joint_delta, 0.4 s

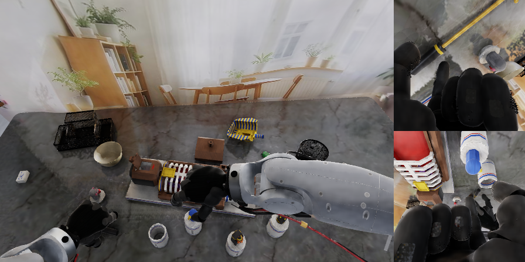R joints -31 -39 -2 -108 -37 -13 3, 332 9 144, -39 36 -85, -68 -74 0, 36, tips -20 -128 217, -5 -166 202, -6 -114 116, 1 -118 100, 4 -112 83. L joints 69 -16 -11 -109 57 27 8, 328 261 20, -4 -11 -99, 98 -17 -2, 36, tips -20 144 197, -10 183 190, -14 134 98, -5 130 90, 3 129 80. Camera 93 -19 711, 66 1 -75, -1 -100 -2

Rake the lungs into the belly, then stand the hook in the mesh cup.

R500500500500500500500503t501500500i500501500m500500500l500500500 L521483508557519496615499t500500500m500500500
